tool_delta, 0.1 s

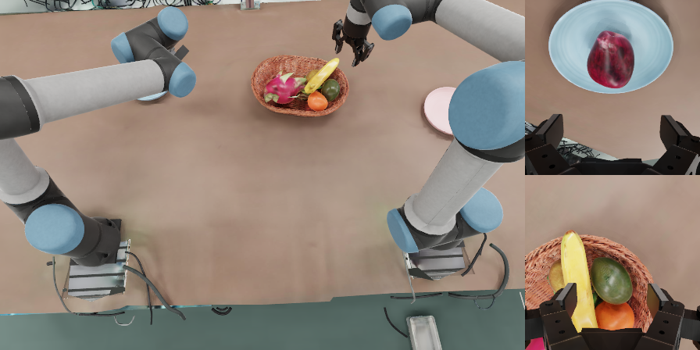R 259 791 715, 1 100 0, 67 0 -74, 62. L -393 810 736, -56 77 32, -50 -1 -86, 85. Camera 985, -1 93 36, 100 1 0

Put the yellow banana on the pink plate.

R489449518500500502497 L500500500500500500501
